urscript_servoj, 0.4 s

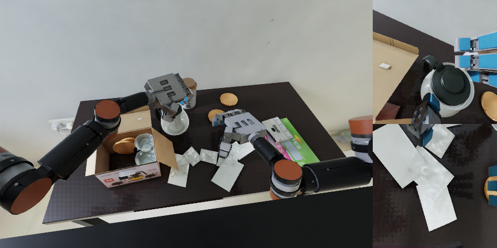R joints -50 73 -6 -98 144 -76 -83, 487 -216 53, -20 4 -98, -89 40 20, 137, tips -102 -35 149, -161 -197 130, -131 -213 128, -104 -234 124. L joints -136 -106 -58 38 -81 -23 -80, 635 -6 134, 30 34 -89, 86 -50 10, 53, tips -101 55 141, -122 152 144, -71 129 133, -42 138 125. Torso joints 505. Base. Head -8 52. Camera 129 -9 682, 61 -8 -79, -13 -99 0
servoj([-0.8669, 1.2668, -0.1062, -1.7078, 2.5117, -1.3248, -1.4416]) # right
rq_move(8) # right
set_thumb([-0.102, -0.035, 0.149]) # right
set_index([-0.161, -0.197, 0.130]) # right
set_middle([-0.131, -0.213, 0.128]) # right
set_ring([-0.104, -0.234, 0.124]) # right
servoj([-2.3761, -1.8538, -1.0051, 0.6593, -1.4141, -0.4062, -1.3967]) # left
rq_move(162) # left
set_thumb([-0.101, 0.055, 0.141]) # left
set_index([-0.122, 0.152, 0.144]) # left
set_middle([-0.071, 0.129, 0.133]) # left
set_ring([-0.042, 0.138, 0.125]) # left
set_torso([0.505])
set_base([0.000, 0.000, 0.0000])
set_head([-0.1376, 0.9054])

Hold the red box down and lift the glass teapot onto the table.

rq_move(4) # right
set_index([-0.161, -0.196, 0.130]) # right
set_middle([-0.130, -0.213, 0.129]) # right
set_ring([-0.103, -0.234, 0.125]) # right
servoj([-2.3596, -1.8635, -1.0308, 0.6478, -1.4412, -0.4083, -1.3383]) # left
rq_move(89) # left
set_thumb([-0.102, 0.052, 0.142]) # left
set_index([-0.123, 0.154, 0.144]) # left
set_middle([-0.094, 0.167, 0.143]) # left
set_ring([-0.062, 0.177, 0.139]) # left
set_head([-0.1368, 0.9043])
